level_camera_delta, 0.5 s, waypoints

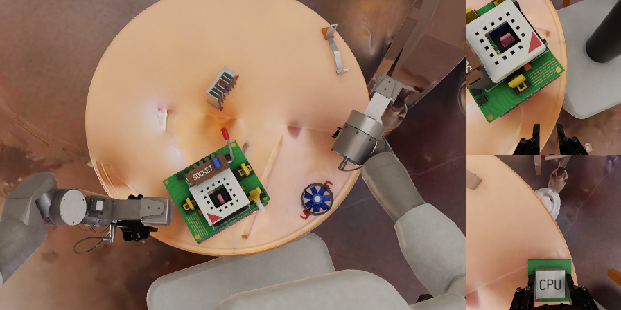R 259 1274 326, 14 97 22, 84 0 -54, 40. L -161 1204 146, 50 87 -3, -6 0 -100, 21. Camera 1304, 0 97 23, 100 0 0

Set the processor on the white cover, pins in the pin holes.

R429345467513451500485 L500500500500500500501
